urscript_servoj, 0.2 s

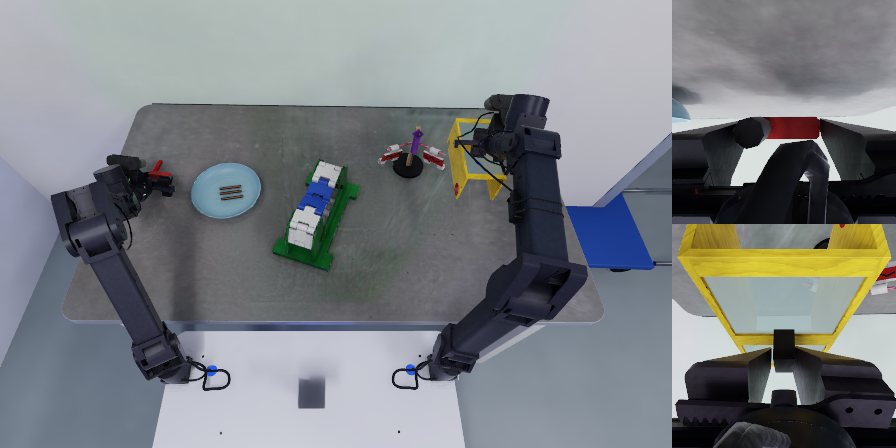R joints -13 91 95 -47 -4 -9, 439 -393 292, 71 -4 -70, 5 100 0, 16. L joints 25 128 73 23 32 18, 539 458 41, 86 -16 -49, 18 98 0, 64. Camera -166 -34 928, 52 -2 -85, -1 -100 2
servoj([-0.2191, 1.5902, 1.6518, -0.8138, -0.0672, -0.1556]) # right
rq_move(209) # right
servoj([0.4310, 2.2286, 1.2770, 0.3936, 0.5499, 0.3136]) # left
rq_move(68) # left

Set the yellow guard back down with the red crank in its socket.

servoj([-0.1239, 1.5416, 1.6142, -0.8257, 0.0463, -0.0600]) # right
rq_move(253) # right
rq_move(99) # left
